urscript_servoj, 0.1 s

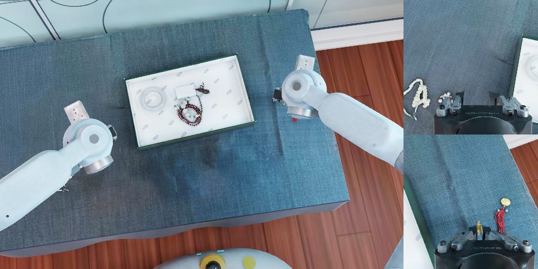R joints -1 45 -52 81 131 -23 59, 555 -275 36, 27 -7 -96, -34 -94 -3, 9. L joints -12 -38 65 -101 -138 10 -66, 496 241 107, 31 9 -95, 32 -95 2, 45. Camera 133 25 1274, 28 -4 -96, -14 -99 0
servoj([-0.0231, 0.7830, -0.9118, 1.4062, 2.2786, -0.4035, 1.0266]) # right
rq_move(233) # right
servoj([-0.2037, -0.6656, 1.1292, -1.7706, -2.4128, 0.1680, -1.1546]) # left
rq_move(144) # left

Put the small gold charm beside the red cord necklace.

servoj([-0.0311, 0.7904, -0.9160, 1.3911, 2.2677, -0.4023, 1.0108]) # right
rq_move(251) # right
rq_move(142) # left
